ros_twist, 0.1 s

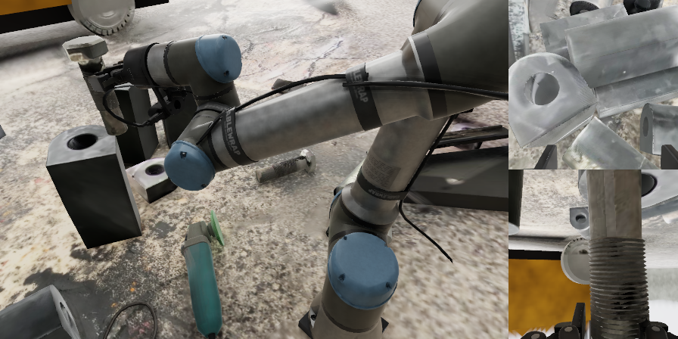R 572 -225 443, 88 38 -28, -40 92 0, 41. L 368 455 415, 44 0 -90, 2 -100 1, 88. Camera -113 -16 713, 57 -54 -63, -69 -72 0

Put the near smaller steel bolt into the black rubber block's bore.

right_twist: {linear: {x: 0.037, y: 0.046, z: 0.014}, angular: {x: 0.06, y: -0.12, z: 0.23}}
right_gripper: {position: 0.001}
left_twist: {linear: {x: 0.000, y: 0.000, z: 0.000}, angular: {x: 0.00, y: 0.00, z: 0.00}}
left_gripper: {position: 0.088}
